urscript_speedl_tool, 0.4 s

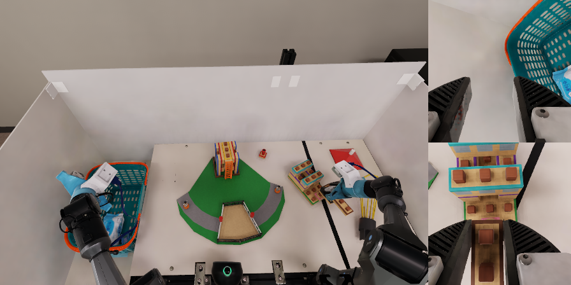R 439 799 406, -21 86 46, 91 -1 43, 31. L -412 623 339, -47 61 63, 60 75 -28, 43. Camera 905, -1 78 63, 100 1 0

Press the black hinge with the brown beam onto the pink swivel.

speedl(in_tool([0.006, -0.001, 0.019, 0.00, 0.00, 0.00]), a=5) # right
rq_move(255) # right
speedl(in_tool([0.000, 0.000, 0.000, 0.00, 0.00, 0.00]), a=5) # left
rq_move(136) # left
